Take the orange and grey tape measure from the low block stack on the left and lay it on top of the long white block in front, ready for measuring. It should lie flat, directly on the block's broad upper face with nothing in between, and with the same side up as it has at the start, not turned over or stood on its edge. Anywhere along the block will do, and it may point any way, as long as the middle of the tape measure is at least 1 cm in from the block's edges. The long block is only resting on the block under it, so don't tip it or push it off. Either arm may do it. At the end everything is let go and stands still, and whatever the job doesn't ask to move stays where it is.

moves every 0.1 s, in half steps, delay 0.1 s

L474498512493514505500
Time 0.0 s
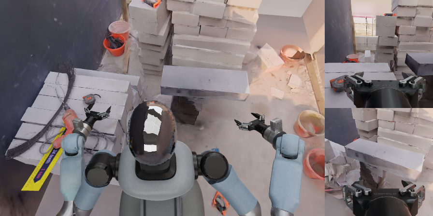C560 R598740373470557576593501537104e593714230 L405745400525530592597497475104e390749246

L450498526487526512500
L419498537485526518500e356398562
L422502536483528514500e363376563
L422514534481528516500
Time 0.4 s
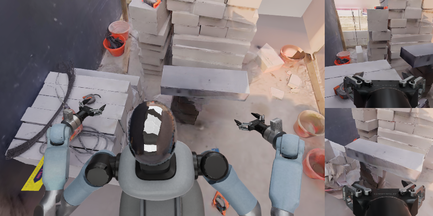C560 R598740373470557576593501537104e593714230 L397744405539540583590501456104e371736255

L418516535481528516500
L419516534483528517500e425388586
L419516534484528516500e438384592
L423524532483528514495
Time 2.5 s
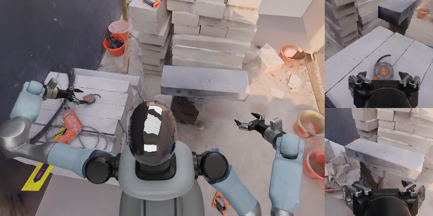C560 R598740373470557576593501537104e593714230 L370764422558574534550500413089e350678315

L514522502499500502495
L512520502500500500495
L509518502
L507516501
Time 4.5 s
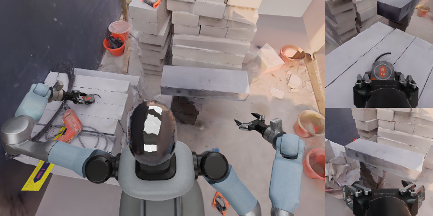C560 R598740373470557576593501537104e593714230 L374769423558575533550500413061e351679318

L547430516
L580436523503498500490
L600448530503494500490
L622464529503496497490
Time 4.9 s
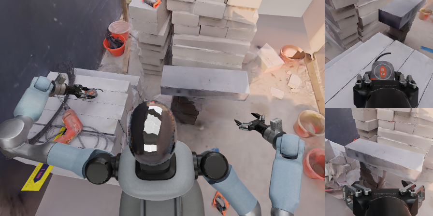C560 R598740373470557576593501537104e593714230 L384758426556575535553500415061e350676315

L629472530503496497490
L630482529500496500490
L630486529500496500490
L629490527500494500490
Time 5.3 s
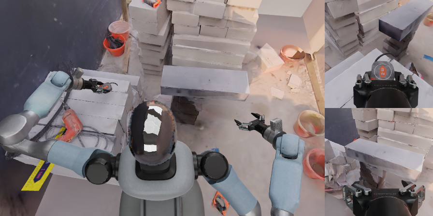C560 R598740373470557576593501537104e593714230 L408753434554574539558500418061e352673319

L627496526500494500490
L628498525500496500490
L627500526500494500490
L626500528500494500490
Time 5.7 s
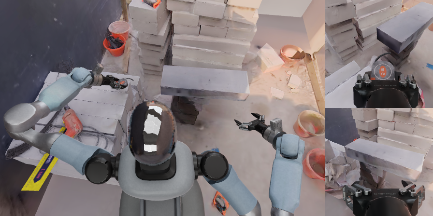C560 R598740373470557576593501537104e593714230 L432752440552574543563501422061e358669331

L627500526500496500490e555470575
L626502528500494500490e563468577
L622504529500494500490
L622504529501494498490
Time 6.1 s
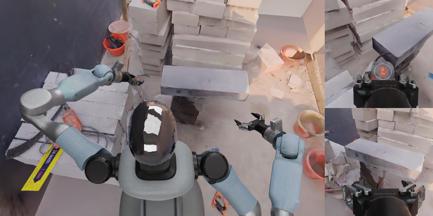C560 R598740373470557576593501537104e593714230 L458753447549575545567500426061e369664346

L621502534501492498490
L622502532501492498490e591486572
L622504535503492500490e599486568
L615508537502492501490
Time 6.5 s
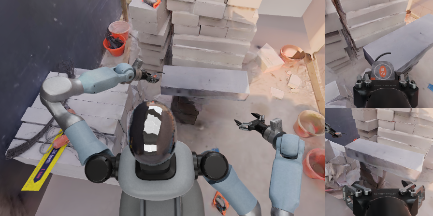C560 R598740373470557576593501537104e593714230 L483754453547574548572500430061e386663361

L618506537500492500490
L617508538501492498490
L614508536503492500490
L599514534501492498490
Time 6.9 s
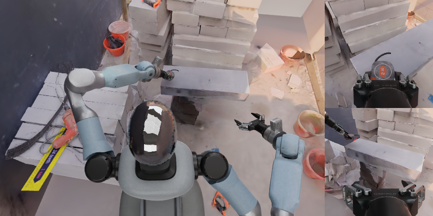C560 R598740373470557576593501537104e593714230 L506757459543575551576500435061e406665372

L594512532501494498490
L574516531
L566518524
L546526520
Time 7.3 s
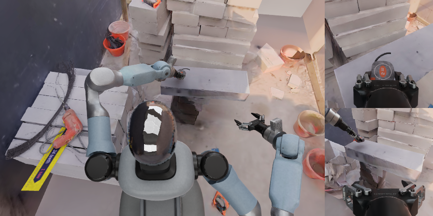C560 R598740373470557576593501537104e593714230 L524761464542574552578501437061e422670378

L534528516
L517516511e510530506
L505502507e499520504
L500496506
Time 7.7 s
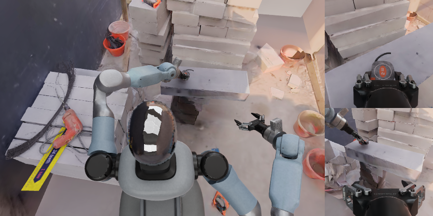C560 R598740373470557576593501537104e593714230 L530766466542574552578501437061e429676380

L500494506
L500496503
L500496503
L502496501
L502496501
L502496501
L502496501
L502496501
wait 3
L499518502
L499538502
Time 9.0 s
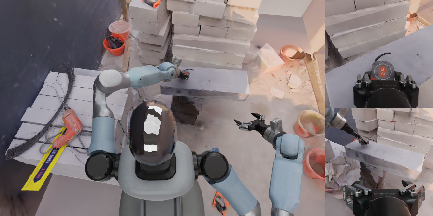C560 R598740373470557576593501537104e593714230 L530765467542574553578501437061e428677380

L498548499
L501542498
L502524501e495532503
L500516500e490530502
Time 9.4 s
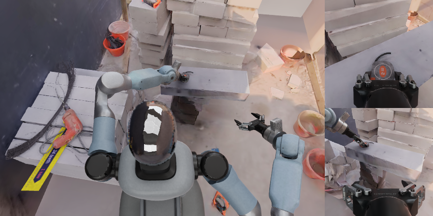C560 R598740373470557576593501537104e593714230 L530773467542574553578501437061e429681381

L501508498
L500504500
L498504499
L498504499
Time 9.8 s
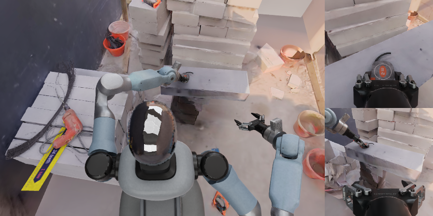C560 R598740373470557576593501537104e593714230 L530774467542574553578501437061e428684381

L498504499
L498504499
L498504499
L498504499
L498504499
L498504499
L498504499
L498504499
L498504499
L498504499500500500520
L498504499500500500520
L500502500500500500517
L502494501500500500506
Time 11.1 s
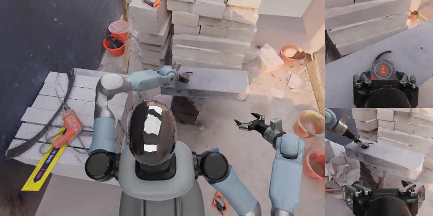C560 R598740373470557576593501537104e593714230 L530775466542574553578500438077e428685381

L503494503
L503492503
L504492501
L496472492
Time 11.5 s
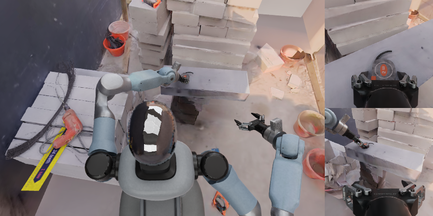C560 R598740373470557576593501537104e593714230 L530775466541575552578500438080e427684381

L490450484
L485426477501502498510
L486420470501502498510
L486422470501502498516
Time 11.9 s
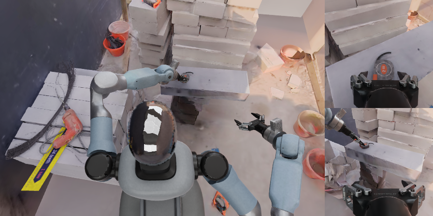C560 R598740373470557576593501537104e593714230 L526766463541575552578500438085e422679380

L489428470501502498511
L496456483503500500507
L504480493
L507494495
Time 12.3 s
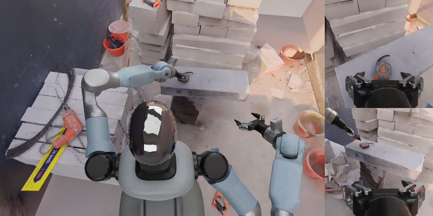C560 R598740373470557576593501537104e593714230 L523756459541574553579501438098e417672378

L506494500
L504494501
L504494501
L504494501
L504494501
L504494501
L503494500
hold
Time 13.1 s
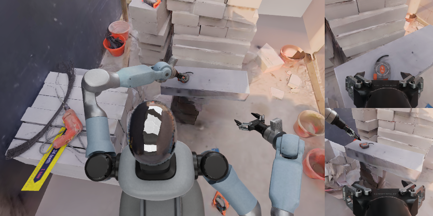C560 R598740373470557576593501537104e593714230 L524756459541574553578501438098e417672378

hold
hold
hold
hold
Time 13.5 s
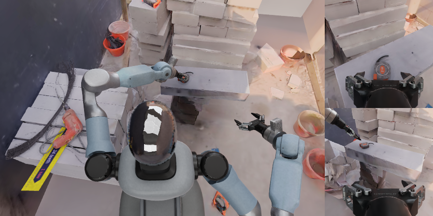C560 R598740373470557576593501537104e593714230 L524756459541574553578501438098e417672377

hold
hold
hold
hold
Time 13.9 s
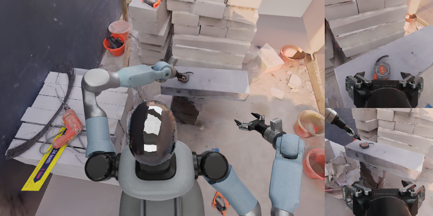C560 R598740373470557576593501537104e593714230 L524755459541574553578501438098e417672377

hold
hold
hold
hold
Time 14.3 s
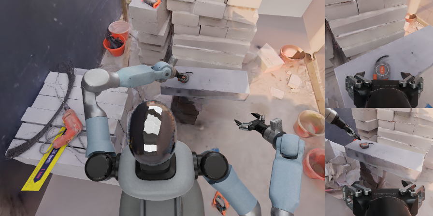C560 R598740373470557576593501537104e593714230 L524755459541574553578501438098e417672377

done
